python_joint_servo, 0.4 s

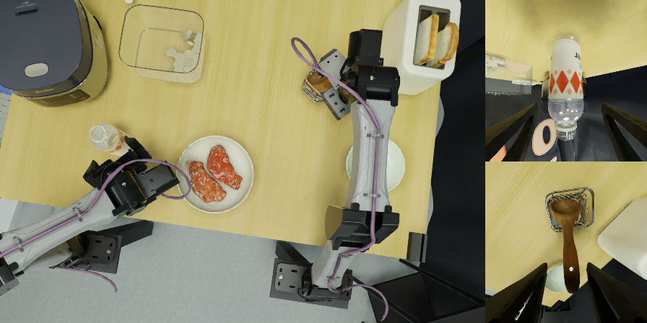R joints 4 125 128 -82 5 -40, 456 -298 187, 19 -8 -98, 68 -71 19, 55. L joints -49 88 58 -67 -51 81, 250 224 151, 54 56 -62, -72 69 0, 89. Camera 186 -96 1052, 10 1 -100, 15 -99 0
right.servo_j([0.075, 2.178, 2.225, -1.434, 0.095, -0.706])
right.gripper.move(0.055)
left.servo_j([-0.857, 1.530, 1.014, -1.173, -0.891, 1.419])
left.gripper.move(0.089)

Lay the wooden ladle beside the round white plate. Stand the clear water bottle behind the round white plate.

right.servo_j([0.066, 2.332, 2.320, -1.473, 0.066, -0.708])
right.gripper.move(0.052)
left.servo_j([-0.690, 1.521, 0.858, -0.773, -0.896, 1.736])
left.gripper.move(0.090)
